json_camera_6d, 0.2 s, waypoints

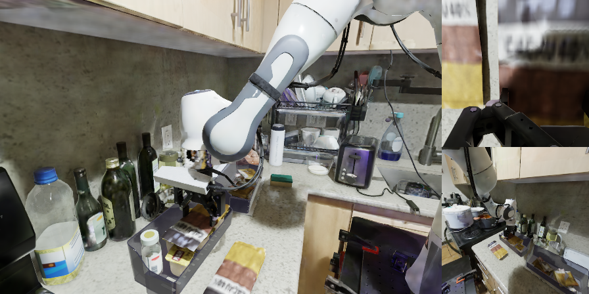R -59 203 632, -2 96 29, -90 -14 41, 78. Camera 487, 1 -95 -31
{"arm": {"position": [-0.059, 0.203, 0.632], "rotation": [-0.436, 0.251, -0.864, -0.900, -0.141, 0.412], "gripper": 0.078}}

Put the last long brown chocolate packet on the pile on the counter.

{"arm": {"position": [0.000, 0.208, 0.574], "rotation": [-0.451, 0.261, -0.853, -0.891, -0.193, 0.411], "gripper": 0.068}}
